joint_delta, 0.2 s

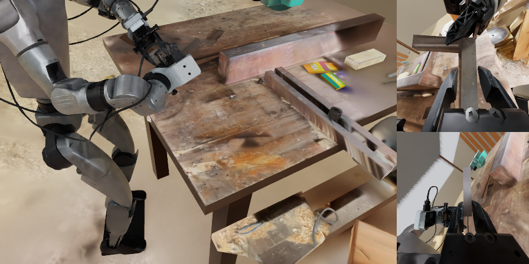R joints -35 -28 -23 16 46 74 62, 332 -114 142, 42 91 5, 50 -18 -84, 14. L joints -53 37 -48 -34 -30 54 -6, 292 -68 114, 49 -76 -43, -84 -29 -45, 33. Camera 296 -749 497, 10 71 -70, 99 -13 1

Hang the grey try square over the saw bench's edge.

R499500506502498501502486 L500498500499499502500467
